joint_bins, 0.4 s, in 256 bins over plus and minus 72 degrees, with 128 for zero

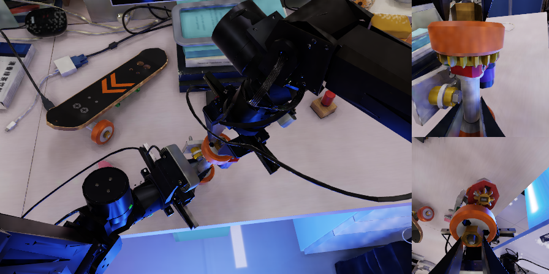R joints 34 108 102 -69 -17 97, 310 -27 163, 2 36 -93, -87 -45 -20, 20. L joints -34 109 30 68 24 18, 315 -2 74, 49 -85 -20, -87 -46 -18, 18. Camera 77 17 605, 49 -5 -87, -11 -99 0

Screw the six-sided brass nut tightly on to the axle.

128 129 129 127 128 128 0 128 128 128 128 128 128 0
